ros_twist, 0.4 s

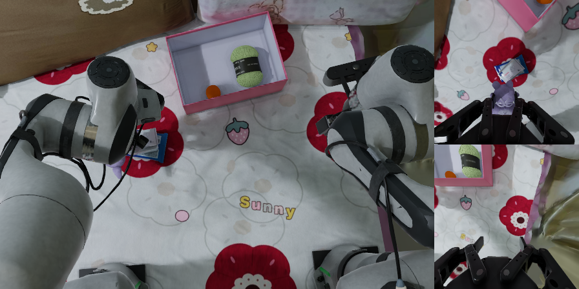R 343 -285 199, 0 0 -100, 18 -98 0, 89. L 364 239 139, -9 15 -98, -61 -79 -7, 45. Camera 113 26 1111, 22 -2 -97, -7 -100 0

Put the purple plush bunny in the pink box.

right_twist: {linear: {x: 0.000, y: 0.000, z: 0.000}, angular: {x: 0.00, y: 0.00, z: 0.00}}
right_gripper: {position: 0.089}
left_twist: {linear: {x: 0.090, y: -0.080, z: 0.015}, angular: {x: -0.03, y: -0.10, z: 0.19}}
left_gripper: {position: 0.010}
